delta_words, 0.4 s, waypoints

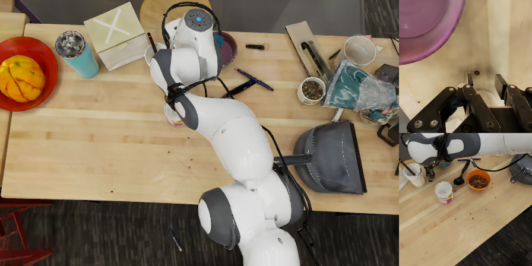R -73 1112 466, -21 98 2, -24 -3 -97, 38. Camera 1130, 0 98 22, 100 0 0

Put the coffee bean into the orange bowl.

R right 8 down 7 away 8 tipaway 1 cw 1 tipright 3 close 1
